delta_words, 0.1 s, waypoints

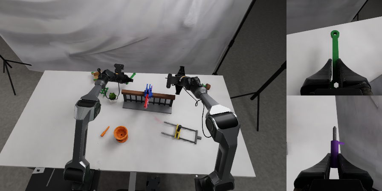R 196 748 643, -17 69 71, 14 -69 71, 13. L -103 836 719, 52 70 49, 84 -31 -45, 11. Camera 910, 0 82 57, 100 0 0

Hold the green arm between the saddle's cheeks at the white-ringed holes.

R right 29 up 70 away 31 tipaway 24 ccw 4 tipright 6 close 13 L right 39 up 58 near 28 tipnear 17 ccw 15 tipright 17 close 11
